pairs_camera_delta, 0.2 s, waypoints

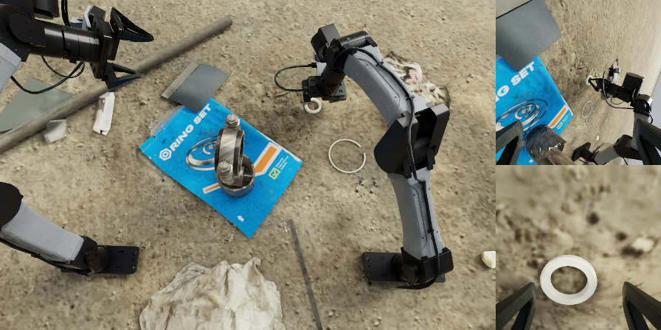R 223 -207 780, 0 21 98, 100 -6 1, 77. L -240 -241 543, 69 -13 71, 55 -54 -64, 98. Camera 717, -2 -30 -95

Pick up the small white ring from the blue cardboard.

R: position x=-5 y=-3 z=+0 rotation rx=+0.9 ry=+0.5 rz=-0.5 grip=-1 | L: position x=+8 y=-4 z=-8 rotation rx=+1.6 ry=+1.7 rz=+1.1
